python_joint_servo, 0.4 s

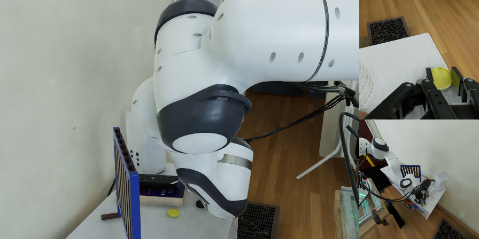R joints 25 90 -48 -120 17 179 -81, 349 -447 15, -20 -79 -58, -97 25 -1, 30. Camera 164 537 524, 33 -89 -30, -94 -35 0
arm.servo_j([0.438, 1.567, -0.835, -2.094, 0.300, 3.125, -1.405])
arm.gripper.move(0.030)

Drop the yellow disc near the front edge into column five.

arm.servo_j([0.296, 1.050, -0.769, -2.293, 0.255, 3.147, -1.579])
arm.gripper.move(0.000)
